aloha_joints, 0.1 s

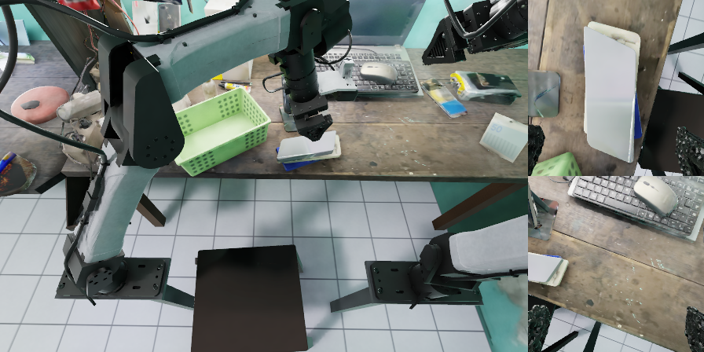R joints -8 85 97 -75 -13 -25, 336 -317 275, 48 17 -86, 33 -94 0, 94. L joints -50 133 132 -74 8 28, 311 -90 126, 5 -28 -96, -98 -19 1, 93. Camera -84 4 548, 51 1 -86, 1 -100 0
[-0.870, 2.324, 2.303, -1.297, 0.148, 0.486, 0.99, -0.142, 1.477, 1.696, -1.303, -0.230, -0.432, 1.00]

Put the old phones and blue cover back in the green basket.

[-0.867, 2.321, 2.300, -1.293, 0.149, 0.486, 1.00, -0.140, 1.488, 1.714, -1.329, -0.230, -0.433, 1.00]
